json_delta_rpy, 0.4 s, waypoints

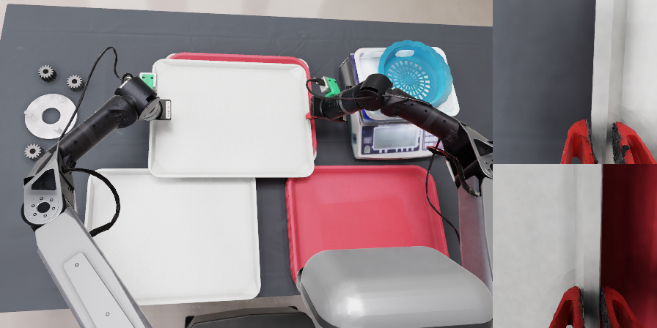R 568 -120 99, 15 33 -93, -4 -94 -34, 7. L 584 317 97, 28 -1 -96, -3 -100 0, 10. Camera 183 206 1010, 27 -14 -95, -7 -99 13

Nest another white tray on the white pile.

{"right": {"position": {"x": -139.0, "y": 77.3, "z": -3.6}, "rotation": {"roll": 0.1, "pitch": -0.2, "yaw": 0.6}, "grip": 0.00}, "left": {"position": {"x": -143.6, "y": 78.5, "z": -3.2}, "rotation": {"roll": 0.0, "pitch": -0.2, "yaw": 0.6}, "grip": 0.00}}
